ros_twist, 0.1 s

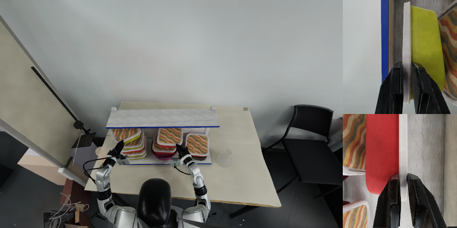R 366 -75 215, 85 51 -10, 11 1 99, 9. L 340 224 292, 95 -31 0, 0 0 -100, 9. Camera -78 -62 1016, 65 3 -76, 2 -100 -1

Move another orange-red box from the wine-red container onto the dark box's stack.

right_twist: {linear: {x: -0.005, y: -0.165, z: -0.010}, angular: {x: 0.03, y: 0.06, z: -0.12}}
right_gripper: {position: 0.000}
left_twist: {linear: {x: 0.000, y: 0.000, z: 0.000}, angular: {x: 0.00, y: 0.00, z: 0.00}}
left_gripper: {position: 0.000}
